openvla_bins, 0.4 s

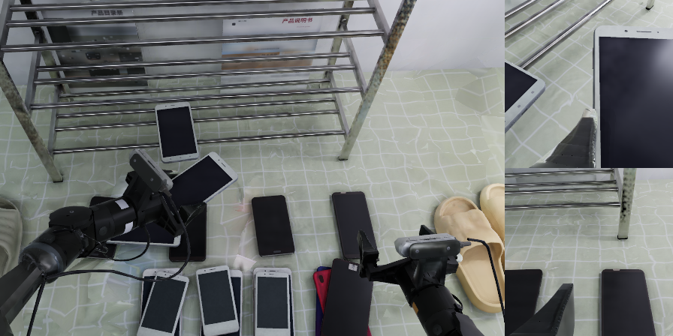R 236 114 787, -14 -57 81, 99 -7 12, 100. L -120 42 854, 64 -23 74, 66 65 -37, 78. Camera 903, 6 -53 -84

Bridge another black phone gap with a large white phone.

128 128 128 128 128 128 255 153 150 152 122 158 175 153
